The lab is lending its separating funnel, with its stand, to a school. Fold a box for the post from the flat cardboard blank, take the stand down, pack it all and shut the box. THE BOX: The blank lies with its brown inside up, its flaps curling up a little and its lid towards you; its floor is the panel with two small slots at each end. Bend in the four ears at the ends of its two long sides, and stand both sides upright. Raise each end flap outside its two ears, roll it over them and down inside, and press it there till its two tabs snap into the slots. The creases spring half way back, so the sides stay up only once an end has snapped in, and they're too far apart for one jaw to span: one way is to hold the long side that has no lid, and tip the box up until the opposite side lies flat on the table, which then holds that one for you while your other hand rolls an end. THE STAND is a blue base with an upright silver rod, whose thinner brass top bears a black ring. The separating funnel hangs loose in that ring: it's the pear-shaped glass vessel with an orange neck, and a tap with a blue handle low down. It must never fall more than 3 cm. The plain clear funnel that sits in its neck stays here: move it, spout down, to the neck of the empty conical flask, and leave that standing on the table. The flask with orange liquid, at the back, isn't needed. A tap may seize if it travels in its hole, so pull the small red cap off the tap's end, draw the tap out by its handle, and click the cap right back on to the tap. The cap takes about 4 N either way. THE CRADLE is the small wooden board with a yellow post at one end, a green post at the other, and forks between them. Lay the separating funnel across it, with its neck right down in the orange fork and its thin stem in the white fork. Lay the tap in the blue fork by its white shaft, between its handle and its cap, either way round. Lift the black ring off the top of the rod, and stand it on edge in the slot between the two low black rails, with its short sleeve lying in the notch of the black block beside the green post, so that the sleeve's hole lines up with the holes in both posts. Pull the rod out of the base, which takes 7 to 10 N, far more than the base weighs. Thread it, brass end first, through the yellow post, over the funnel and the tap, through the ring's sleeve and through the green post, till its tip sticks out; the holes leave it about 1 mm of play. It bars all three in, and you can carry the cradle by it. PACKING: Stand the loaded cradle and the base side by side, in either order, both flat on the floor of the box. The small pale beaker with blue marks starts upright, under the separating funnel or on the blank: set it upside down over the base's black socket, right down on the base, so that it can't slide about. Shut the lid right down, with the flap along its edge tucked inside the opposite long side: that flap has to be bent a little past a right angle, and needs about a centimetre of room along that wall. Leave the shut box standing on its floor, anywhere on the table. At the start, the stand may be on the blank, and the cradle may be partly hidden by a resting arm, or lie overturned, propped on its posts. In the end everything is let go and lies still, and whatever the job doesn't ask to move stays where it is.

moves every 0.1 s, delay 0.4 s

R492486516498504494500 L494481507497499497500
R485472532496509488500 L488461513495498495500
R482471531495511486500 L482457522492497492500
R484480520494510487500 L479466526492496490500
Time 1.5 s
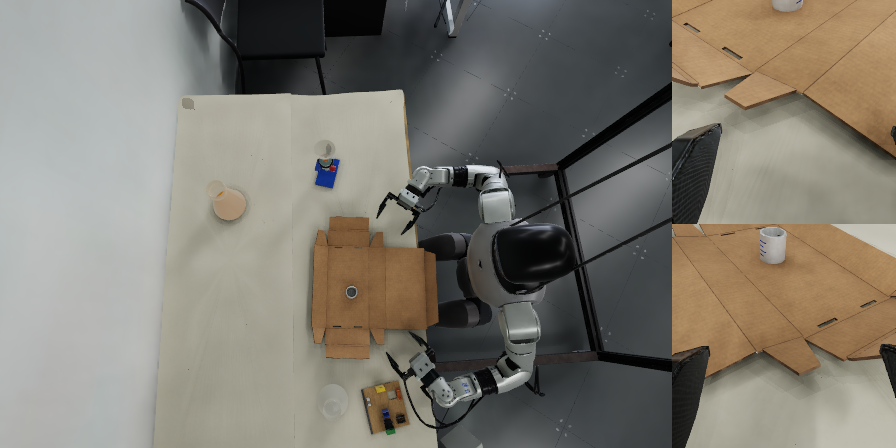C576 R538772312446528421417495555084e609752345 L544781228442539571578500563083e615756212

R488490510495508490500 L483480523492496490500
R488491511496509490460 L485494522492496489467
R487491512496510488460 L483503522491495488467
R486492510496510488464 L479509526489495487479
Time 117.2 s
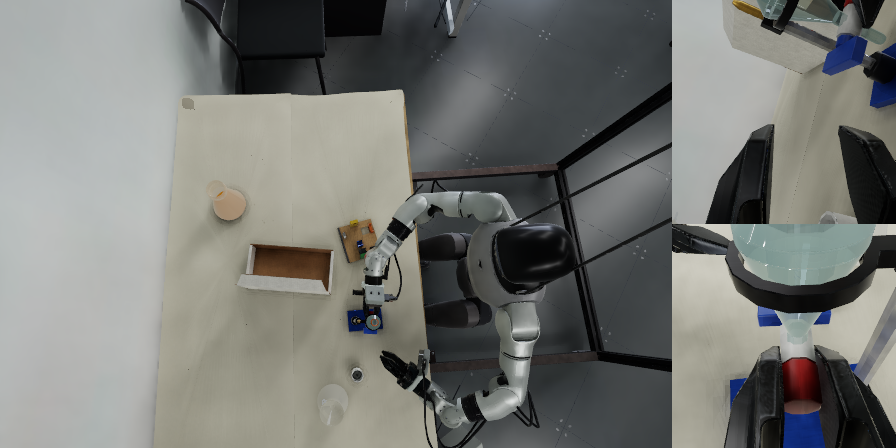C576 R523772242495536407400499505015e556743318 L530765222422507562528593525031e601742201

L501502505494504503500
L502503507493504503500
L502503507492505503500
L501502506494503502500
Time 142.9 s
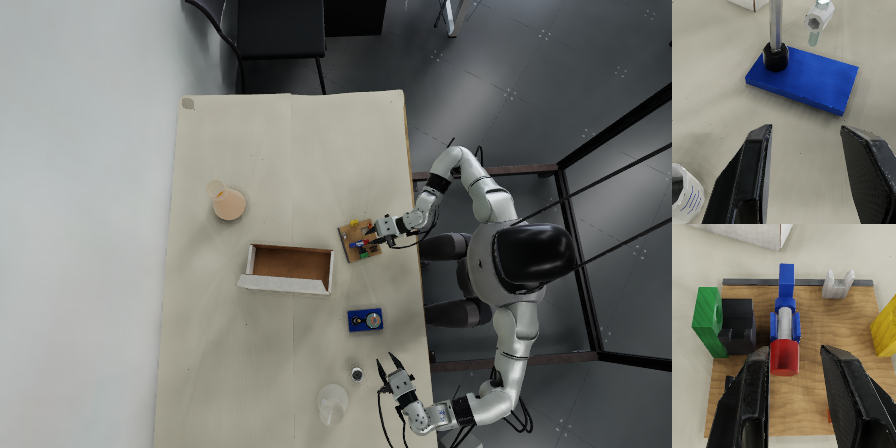C576 R523778305420556477471498596029e581738352 L532770220461547579589498545033e593736200

R504487469497490506500
R505490467497490505500
R505489465497490505500
R506490466498491504500
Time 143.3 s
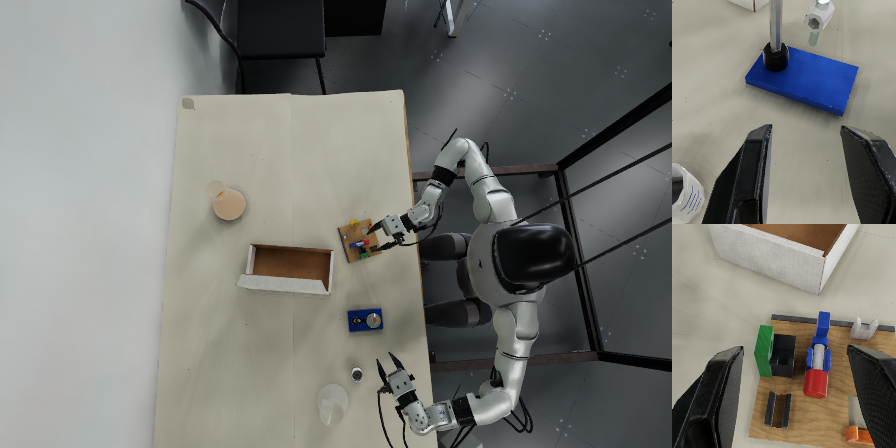C576 R525769300421548461457503590051e583732355 L532770220461547579589498545033e593736200

R506490464498491504500
R507489461498490505500
R505495475499493503500
R505495475499493504500
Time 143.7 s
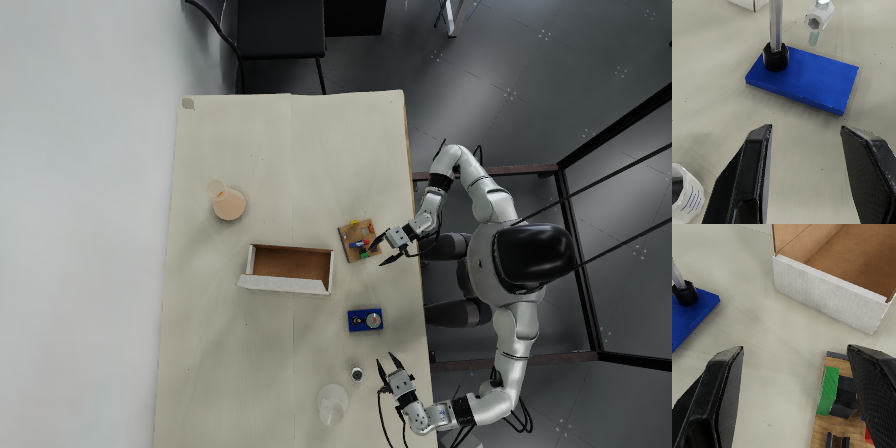C576 R526763286424539448445504583051e578737351 L532770220461547579589498545033e593736200

R504493470498492504500
R505489463497491505500
R503494475499494503500
R502496480500495503500
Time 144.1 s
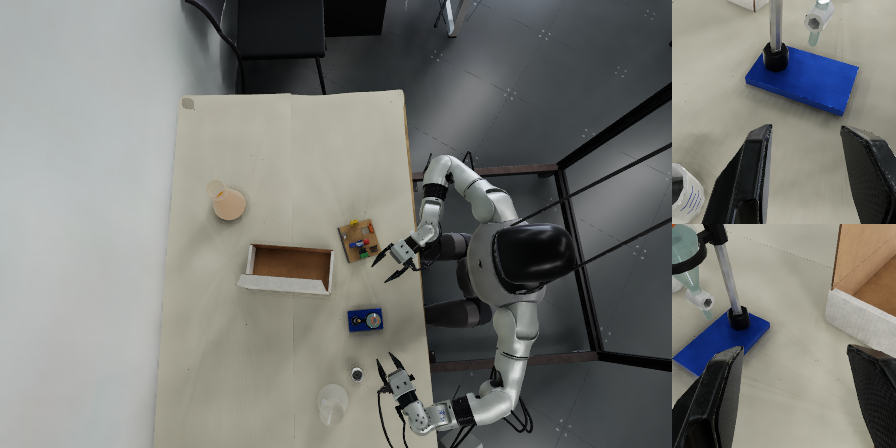C576 R528759275428534439436504577051e573742346 L532770220461547579589498545033e593736200

R502496481500495503500
R502495480499495503500
R502496484499496502500
R501497487499497502500
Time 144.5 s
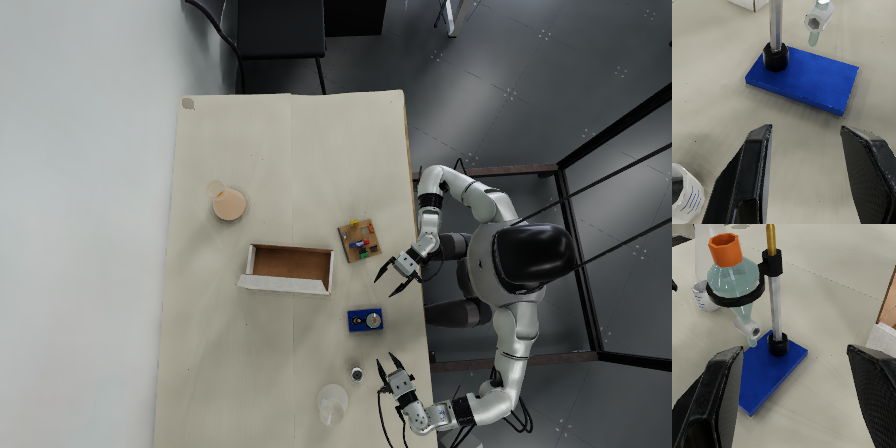C576 R530756264433528432429503571051e569745340 L532770220461547579589498545033e593736200

R501497489499497502500
R501497490500497502500
R501496490500497501500
R501496490499497501500e498504492
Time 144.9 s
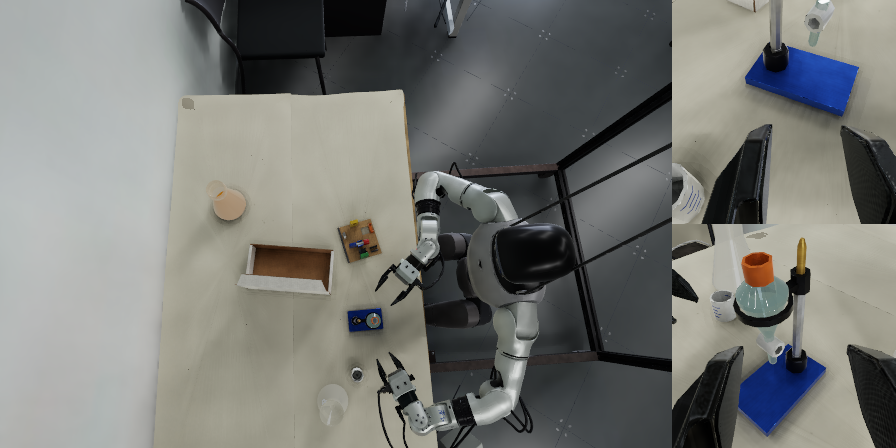C576 R531754258436525428426502567051e566746336 L532770220461547579589498545033e593736200

R501497490e499505492
R499497494
R498498497
R498497499
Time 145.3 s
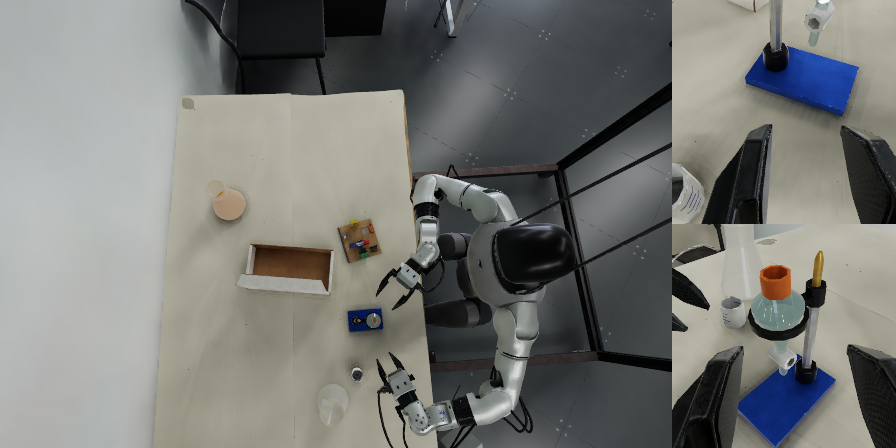C576 R531754255438524426423500564051e565746334 L532770220461547579589498545033e593736200

R499497498
R499497498
R499497499
R499498499
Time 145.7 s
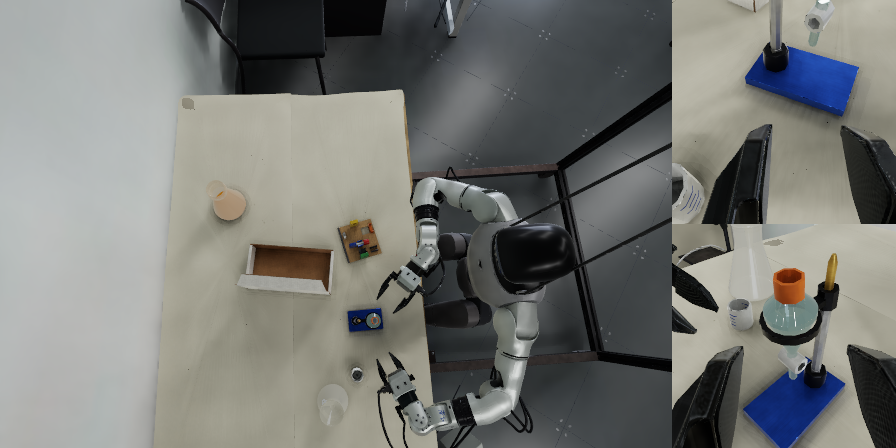C576 R531754253439524425423501563051e565748332 L532770220461547579589498545033e593736200

hold
hold
hold
hold
R493502492
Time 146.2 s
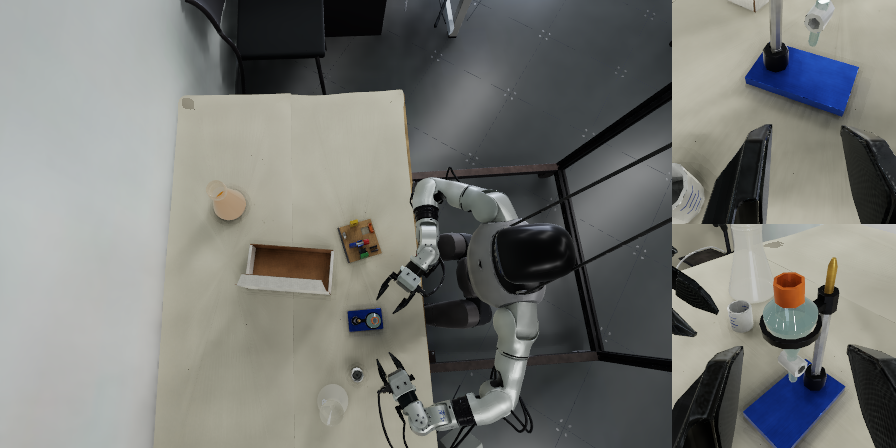C576 R531753253439523425423501563051e564748332 L532770220461547579589498545033e593736200

R486505485
R484507483
R489507490
R491506492
R492505492
R492504491
R494504492
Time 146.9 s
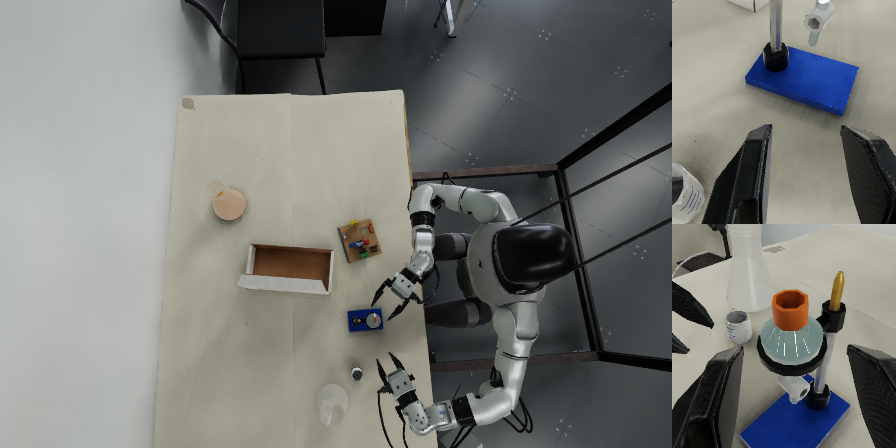C576 R527754248438522425423501563051e562748327 L532770220461547579589498545033e593736200

R495503493
R495503494
R495502494
R495502494
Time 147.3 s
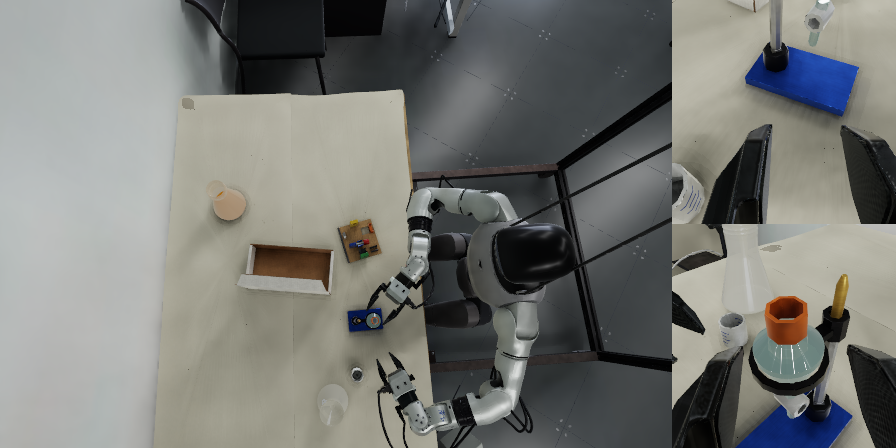C576 R524755246438523425423501564051e561748325 L532770220461547579589498545033e593736200

R497502495
R499501497
hold
hold
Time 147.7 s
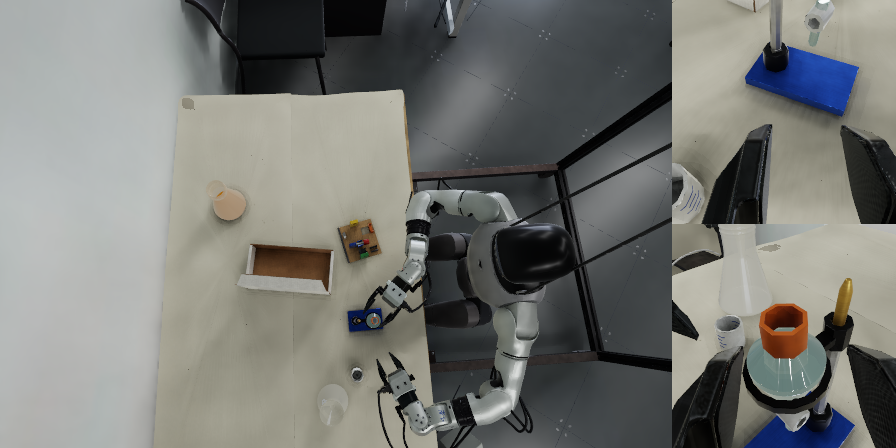C576 R522756244438523425423500564051e560748322 L532770220461547579589498545033e593736200

R502499499500499501477
R502500499500499501477
R501500500500500501486
R500501501500500500491
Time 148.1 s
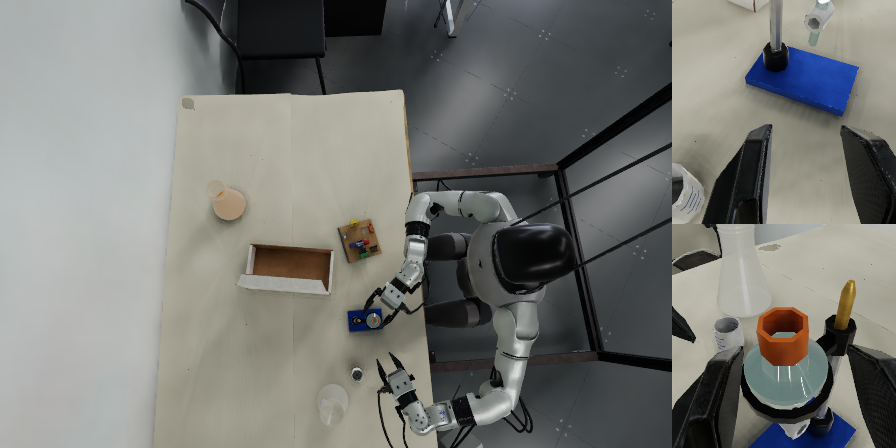C576 R521757243438523425423501564051e560748321 L532770220461547579589498545033e593736200

R500501501500500500491
R500501501500500500491
hold
hold
